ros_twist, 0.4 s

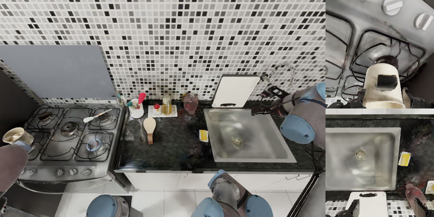R 373 -397 451, 45 0 -89, 0 100 1, 87. L 305 1001 187, 63 29 -72, -41 91 2, 63. Camera -49 71 1006, 63 1 -78, 1 -100 0

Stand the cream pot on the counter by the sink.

right_twist: {linear: {x: 0.000, y: 0.000, z: 0.000}, angular: {x: 0.00, y: 0.00, z: 0.00}}
right_gripper: {position: 0.087}
left_twist: {linear: {x: 0.031, y: 0.012, z: -0.039}, angular: {x: 0.00, y: 0.00, z: 0.00}}
left_gripper: {position: 0.062}
